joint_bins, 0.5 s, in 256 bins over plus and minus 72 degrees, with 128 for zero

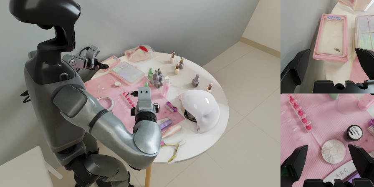R joints -42 -76 45 -31 68 38 3, 241 -112 51, 38 48 -79, 78 -63 -1, 72. L joints -7 14 32 -37 -17 69 -3, 266 290 40, 78 22 -58, 27 -96 1, 81. Camera -37 -431 626, 42 52 -74, 78 -63 0

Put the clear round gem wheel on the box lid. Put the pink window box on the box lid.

133 122 128 130 123 120 135 228 128 128 128 128 128 128 128 255
